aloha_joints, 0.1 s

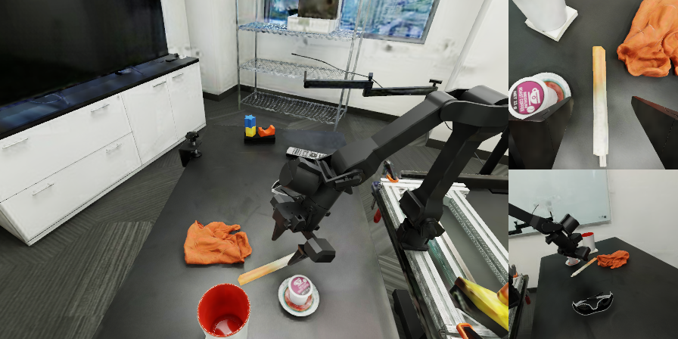R joints 10 85 43 -17 -10 -17, 332 89 59, 47 27 -84, 49 -87 0, 70. Camera 366 475 581, 7 -79 -61, -100 -9 0
[0.172, 1.485, 0.758, -0.303, -0.181, -0.296, 0.82]

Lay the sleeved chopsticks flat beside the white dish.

[0.168, 1.388, 0.859, -0.499, -0.183, -0.299, 0.81]
